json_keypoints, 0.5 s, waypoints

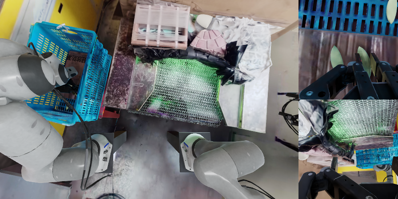R 225 -589 310, 39 69 -60, -87 49 0, 88. L 353 512 -82, -38 2 -92, 10 99 -2, 20. Camera 163 -5 867, 15 -2 -99, -1 -100 2
{"right": {"points": [177.8, -671.7, 382.1, 272.0, -615.3, 309.7, 178.5, -562.1, 309.5]}, "left": {"points": [398.6, 509.0, 29.1, 355.1, 531.5, -82.3, 351.0, 491.9, -81.5]}}

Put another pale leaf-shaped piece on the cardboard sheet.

{"right": {"points": [177.9, -671.6, 382.2, 272.0, -615.4, 309.6, 178.6, -562.0, 309.7]}, "left": {"points": [399.5, 508.2, 28.4, 357.1, 538.9, -83.3, 351.4, 482.1, -82.1]}}
